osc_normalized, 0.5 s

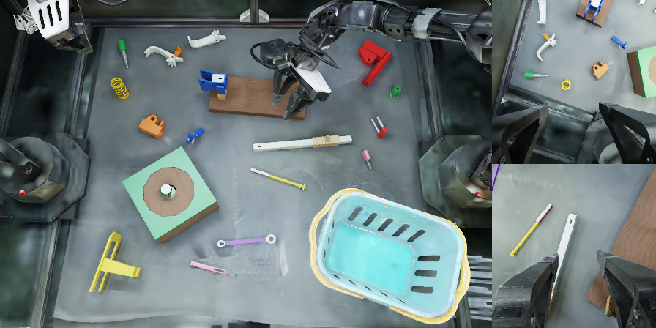R 138 -62 97, -47 45 -76, 86 41 -30, 38. L 198 307 268, 7 -20 -98, -94 -33 0, 61. Camera -248 -5 862, 32 2 -95, 2 -100 -2

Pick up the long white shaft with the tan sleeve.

[-0.155, -0.242, 0.015, -0.289, -0.218, -0.119, -0.19, -0.242, 0.292, 0.093, -0.074, -0.030, 0.192, -1.00]
